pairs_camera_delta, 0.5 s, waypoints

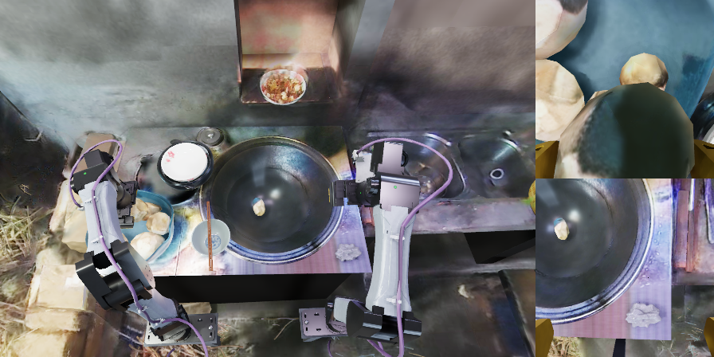R 231 41 782, -4 8 100, 100 -3 4, 93. L -416 90 895, -10 37 92, -6 -93 36, 76. Camera 1157, 1 -52 -85

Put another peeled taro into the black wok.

R: position x=+0 y=+0 z=+0 rotation rx=+0.0 ry=+0.1 rz=+0.0 grip=+1 | L: position x=+192 y=-73 z=+7 rotation rx=+12.2 ry=+10.5 rz=+15.1 grip=-41
